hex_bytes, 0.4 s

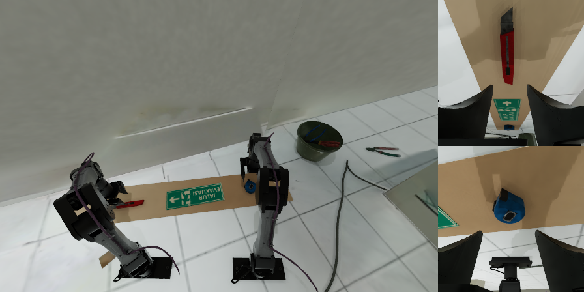R 180 808 464, 0 100 -1, 100 0 -4, 87. L -464 816 360, 1 100 0, -17 1 98, 56. Camera 895, 0 76 65, 100 -1 0

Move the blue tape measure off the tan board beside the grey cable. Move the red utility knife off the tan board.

8098089E07FF8138010007E88149DD80D7FB8145A7
